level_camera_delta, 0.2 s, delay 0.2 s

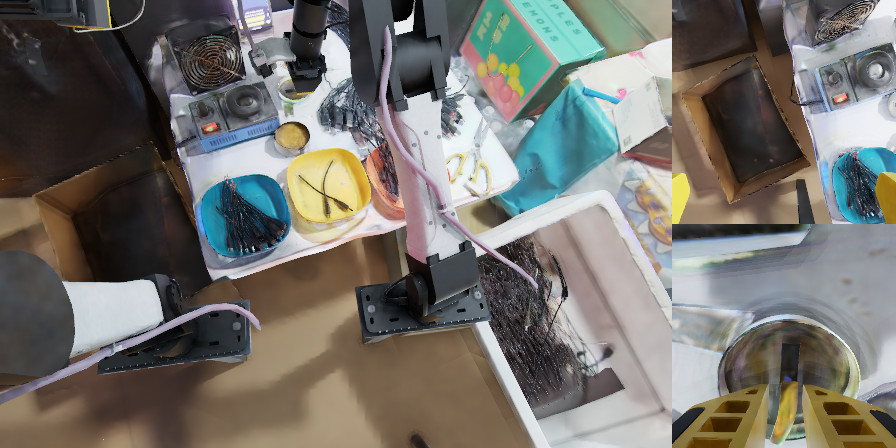R -32 548 545, -14 99 -2, -33 -3 94, 17. L -273 251 318, -9 88 47, 99 3 13, 94. Camera 567, 7 92 40, 100 -8 0

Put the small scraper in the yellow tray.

R500500500500500500486 L500500500
